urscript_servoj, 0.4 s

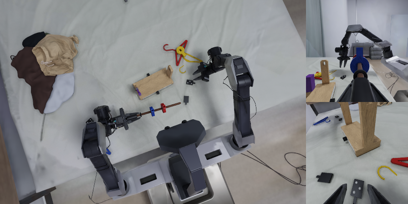R joints -7 128 -83 26 42 -75, 403 -272 96, 7 64 -77, 94 -30 -17, 33. L joints -8 113 -39 -27 -79 65, 285 128 218, -6 -99 -13, -100 6 1, 20. Camera 173 82 1302, 14 -5 -99, -34 -94 0
servoj([-0.1227, 2.2317, -1.4477, 0.4573, 0.7271, -1.3092]) # right
rq_move(166) # right
servoj([-0.1350, 1.9712, -0.6751, -0.4718, -1.3815, 1.1367]) # left
rq_move(201) # left

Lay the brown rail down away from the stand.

servoj([-0.0648, 2.0570, -0.9597, 0.0630, 1.1404, -1.3815]) # right
rq_move(162) # right
rq_move(255) # left
